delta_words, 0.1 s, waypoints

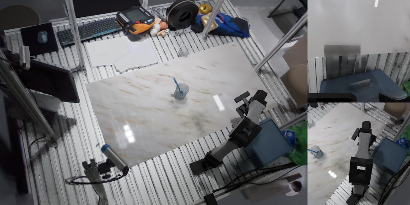R 797 1280 548, 31 94 14, 82 -33 46, 74. Camera 1399, 13 89 43, 99 -14 0

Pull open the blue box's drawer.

R right 1 down 3 near 1 tipaway 0
